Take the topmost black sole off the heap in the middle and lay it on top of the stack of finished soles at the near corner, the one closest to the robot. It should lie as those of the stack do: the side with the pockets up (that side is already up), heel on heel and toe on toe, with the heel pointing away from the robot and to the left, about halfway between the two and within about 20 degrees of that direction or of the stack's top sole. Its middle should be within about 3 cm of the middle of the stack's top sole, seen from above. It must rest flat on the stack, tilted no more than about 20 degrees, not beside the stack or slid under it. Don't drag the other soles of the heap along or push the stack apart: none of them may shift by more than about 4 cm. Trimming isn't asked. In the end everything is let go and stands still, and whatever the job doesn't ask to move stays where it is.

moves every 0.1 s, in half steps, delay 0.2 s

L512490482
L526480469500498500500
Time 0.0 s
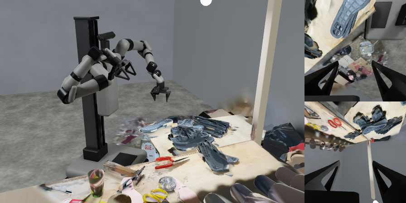C520 R471603637575562476534496594089e379626628 L515675735503600499407503536089e483589805

L547470441496498501500
L557464423493496503500
L564468408493496503500e556514429
L565474398493496504500e556516418
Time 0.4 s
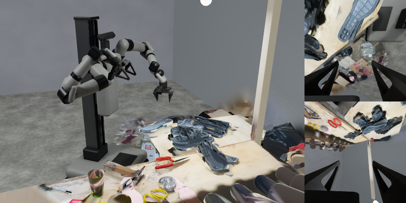C520 R471603637575562476534496594089e379626628 L521672727502600497406503535089e488592800

L568476393491496504500
L567480388488498506500
L566490392490498506500
L568494393491498504500
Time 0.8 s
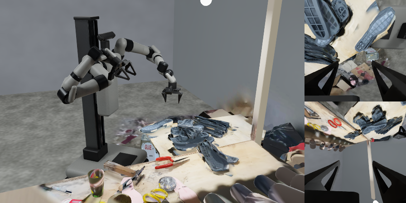C520 R471603637575562476534496594089e379626628 L535668706499600491405502531089e498597784

L564498392493498504500
L562504393493498504500
L548510406495500503500
L539512421495500503500
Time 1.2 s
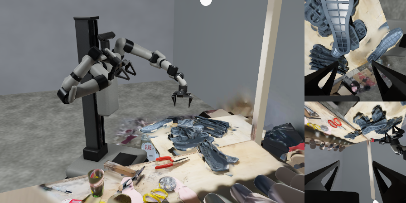C520 R471603637575562476534496594089e379626628 L550669685496599486404501528089e504603764

L526518442
L520518459
L506510481
L501502496
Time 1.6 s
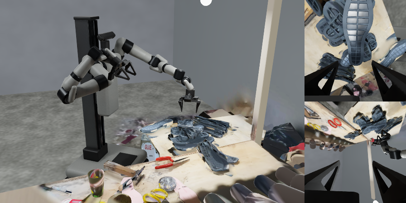C520 R471603637575562476534496594089e379626628 L558671671496598483404501528089e504606747

hold
L503498507
L503498507
L503498507
L503498505
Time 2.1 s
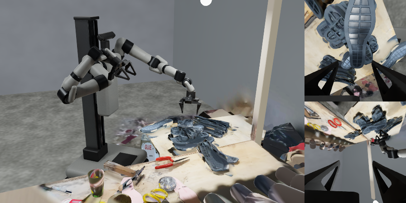C520 R471603637575562476534496594089e379626628 L558672668495598482404500528089e504606743

L503498503
hold
hold
hold
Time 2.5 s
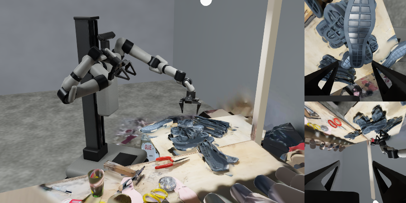C520 R471603637575562476534496594089e379626628 L558672669495598483404500528089e504607743

hold
L496518501
L489534502502498499500
L488556499
L489566495
L494558492
L496544493
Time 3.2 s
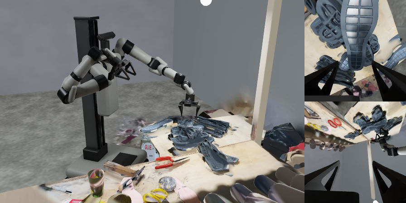C520 R471603637575562476534496594089e379626628 L557679669495599484404500527089e503609743

L498528491
L499520494
L501514496
L502508499
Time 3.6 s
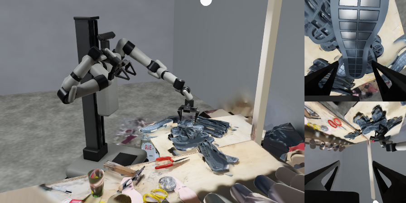C520 R471603637575562476534496594089e379626628 L556687668495599484404499527089e502613741

L502504499
hold
hold
hold
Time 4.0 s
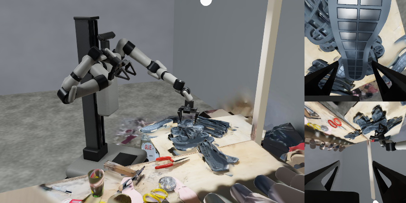C520 R471603637575562476534496594089e379626628 L556688668495599484404499527089e502614740

hold
hold
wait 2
L500502500500498498460
L500506500500498498460
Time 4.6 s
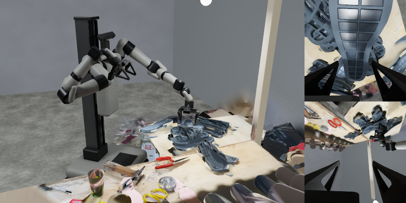C520 R471603637575562476534496594089e379626628 L556688668496599484404500527089e502614740

L498506500500500500460
L499504498500500500460
L499504498500500500460
L498504500500500500460
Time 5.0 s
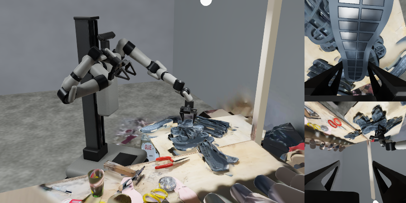C520 R471603637575562476534496594089e379626628 L556688668496599484404501526063e502614740

L496484501
L495464503
L488440509
L484424515
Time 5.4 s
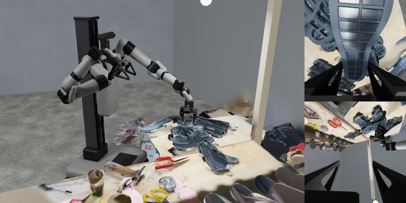C520 R471603637575562476534496594089e379626628 L556687668497599484404501527063e502614741

L479434518
L473454520
L480480516
L494490509
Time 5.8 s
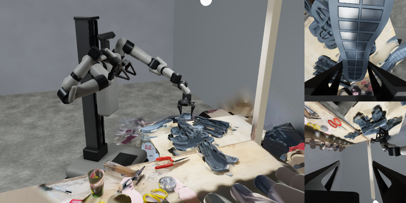C520 R471603637575562476534496594089e379626628 L552676670497599483404502527063e504610747

L497494503
L498494501
L498492501
L498494501
L498494501
L498498500
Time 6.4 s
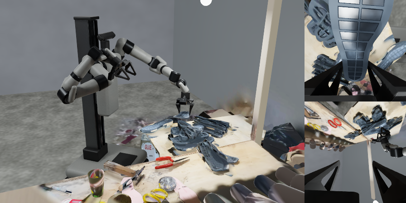C520 R471603637575562476534496594089e379626628 L551675671497599484404501527063e504609750

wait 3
L485498513502504499490
L469498528504510499490
L452500548507518496490
L446500565512524493490
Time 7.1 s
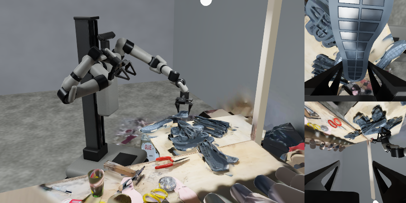C520 R471603637575562476534496594089e379626628 L548674673496599485404501529063e504607753

L435504575517532490490
L437502576518536486490
L438506574518540486490
L443508571516540483490
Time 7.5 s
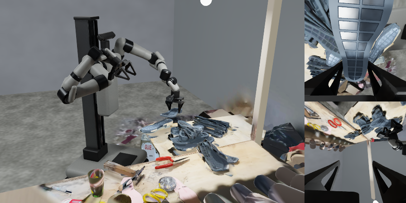C520 R471603637575562476534496594089e379626628 L533675686498600495412500548063e503603765

L448526566516538485490
L450542558513536487490
L471564536509524490490
L486578517504514493490
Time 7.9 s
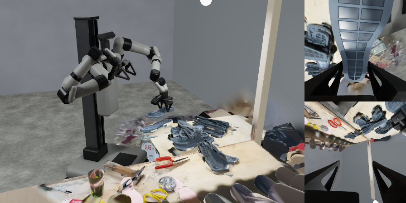C520 R471603637575562476534496594089e379626628 L518681700506599508430498571063e501596774

L502576500499506496490
L492574498
L497554493
L500536492
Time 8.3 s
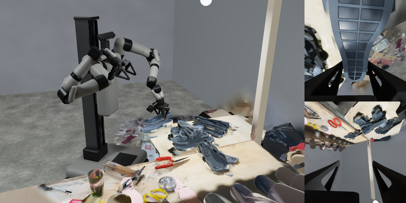C520 R471603637575562476534496594089e379626628 L516695705510599512436498577063e500600774

L500524492
L501520494
L501512496
L501508496
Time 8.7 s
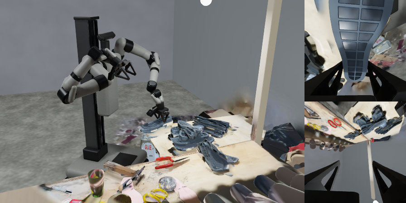C520 R471603637575562476534496594089e379626628 L515701705510599511436498577063e500605773

L501504494
L501504494
L501504496
L501504496
L500504498
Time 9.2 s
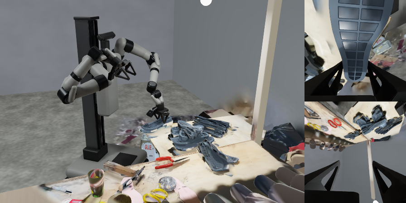C520 R471603637575562476534496594089e379626628 L515702705510599511436498577063e500606773

hold
hold
hold
hold
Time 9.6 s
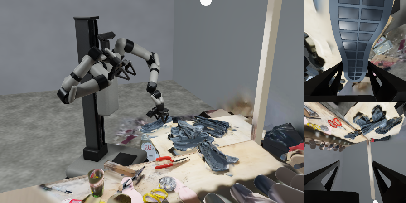C520 R471603637575562476534496594089e379626628 L515702705511599511437499577063e500606773

L500500498500500500516
L500500498500500500516
L500498500500500500515
hold
L500482500
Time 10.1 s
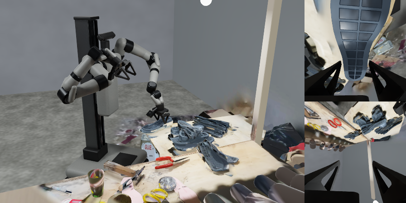C520 R471603637575562476534496594089e379626628 L515702704511599510437499577075e500606773

L499466498
L497440497
L498422501
L500418500
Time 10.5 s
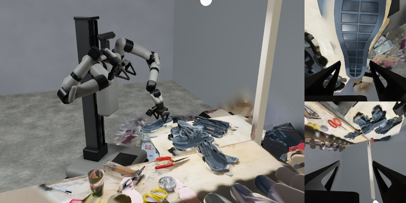C520 R471603637575562476534496594089e379626628 L514699703511599509438499578077e500604773

L502422500
L497438503
L500448502
L499472504
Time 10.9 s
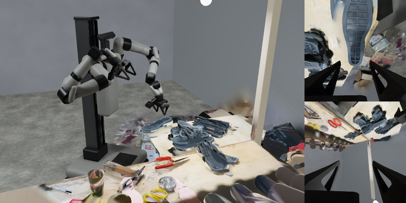C520 R471603637575562476534496594089e379626628 L514684702511599509438500579077e500595776

L499488504
L497498505
L497498505
L497498505
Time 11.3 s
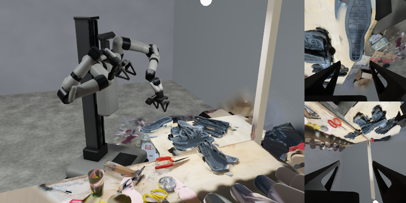C520 R471603637575562476534496594089e379626628 L514679702512599509438500578077e499592776

L497498505
L497498503
hold
hold
hold
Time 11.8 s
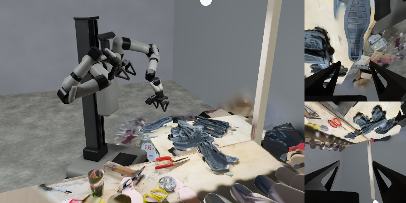C520 R471603637575562476534496594089e379626628 L514679703511599510437499578077e499592776

hold
hold
hold
hold
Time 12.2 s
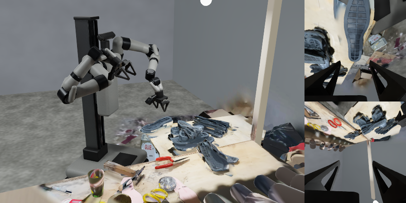C520 R471603637575562476534496594089e379626628 L514679703511599510437499578077e499592776

hold
hold
hold
hold
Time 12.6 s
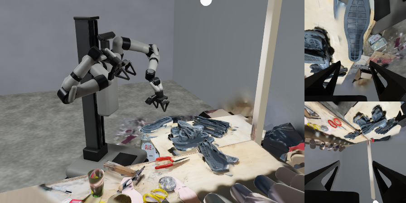C520 R471603637575562476534496594089e379626628 L514679703511599510437499578077e499592776

hold
hold
hold
hold
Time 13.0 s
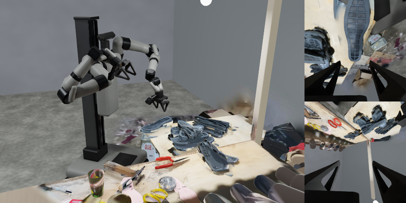C520 R471603637575562476534496594089e379626628 L514679703511599510437499578077e499592776

done
